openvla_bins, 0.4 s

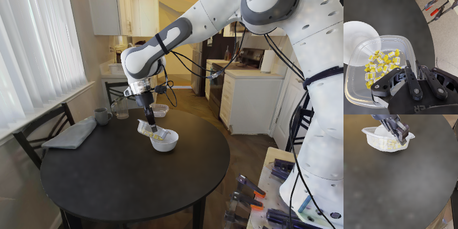R -78 64 755, 28 94 20, 13 17 -98, 18. Camera 578, 1 -91 -41

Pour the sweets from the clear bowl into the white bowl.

128 127 130 124 130 132 1
